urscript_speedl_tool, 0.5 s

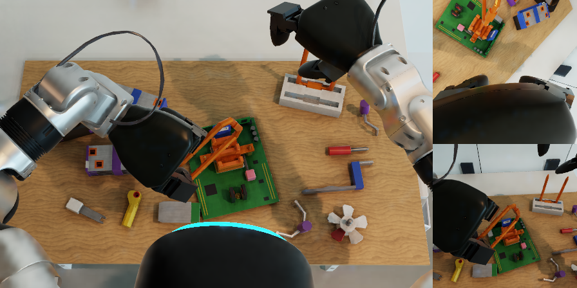R 93 614 382, -43 89 14, -67 -42 62, 37, tips -31 60 136, -31 105 128, -56 40 57. L -58 684 250, 27 95 18, 60 -2 -80, 7, tips -1 76 128, 3 89 130, 43 42 57. Camera 859, -1 92 38, 100 1 0

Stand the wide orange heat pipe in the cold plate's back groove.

speedl(in_tool([-0.043, 0.004, -0.015, -0.03, -0.35, -0.13]), a=5) # right
rq_move(135) # right
set_thumb([0.000, 0.000, 0.000]) # right
set_index([0.000, 0.000, 0.000]) # right
set_middle([0.000, 0.000, 0.000]) # right
speedl(in_tool([0.000, 0.000, 0.000, 0.00, 0.00, 0.00]), a=5) # left
rq_move(255) # left
set_thumb([0.000, 0.000, 0.000]) # left
set_index([0.000, 0.000, 0.000]) # left
set_middle([0.000, 0.000, 0.000]) # left
